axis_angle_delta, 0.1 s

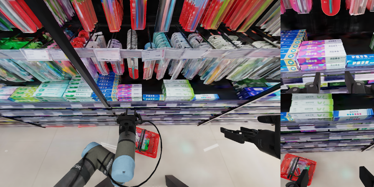R 373 -411 1066, 49 0 -87, 1 -100 1, 87. L 505 57 965, 89 -2 -46, -3 -100 -1, 46. Camera 289 4 1507, 54 -1 -84, -1 -100 0

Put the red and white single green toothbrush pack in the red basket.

left position: 0.9 -0.1 8.0; rotation: -0.06 -1.00 0.00 11.5; gripper: 4.6
